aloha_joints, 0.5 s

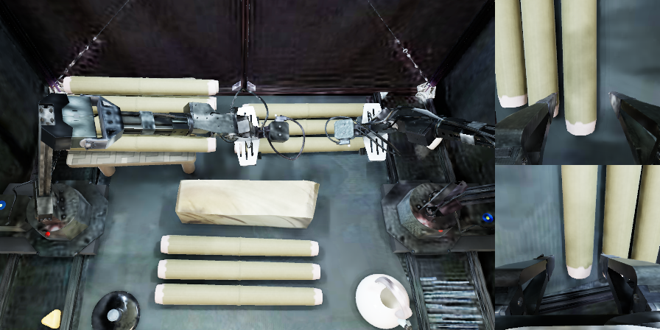R joints -52 -19 57 -11 35 -45, 213 -326 70, 29 9 -95, 96 2 30, 51. L joints 18 26 2 17 38 7, 204 -30 74, 30 -34 -89, -95 -3 -31, 55. Camera -303 17 959, 44 -2 -90, -1 -100 2
[0.317, 0.451, 0.030, 0.304, 0.672, 0.118, 0.85, -0.902, -0.325, 0.993, -0.185, 0.610, -0.785, 0.79]

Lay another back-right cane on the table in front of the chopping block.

[0.337, 0.503, 0.042, 0.320, 0.606, 0.109, 0.83, -0.924, -0.209, 1.015, -0.224, 0.470, -0.757, 0.78]
